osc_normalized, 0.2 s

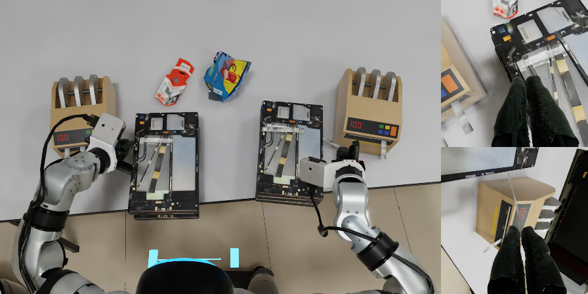R 334 -281 167, 75 -21 -62, 65 6 76, 0. L 366 182 155, 62 -29 -73, -43 -90 -1, 0. Camera 13 -7 944, 40 -2 -92, -2 -100 1

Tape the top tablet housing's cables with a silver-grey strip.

[0.081, 0.230, 0.109, 0.012, -0.037, 0.260, 1.00, 0.000, 0.000, 0.000, 0.000, 0.000, 0.000, 1.00]
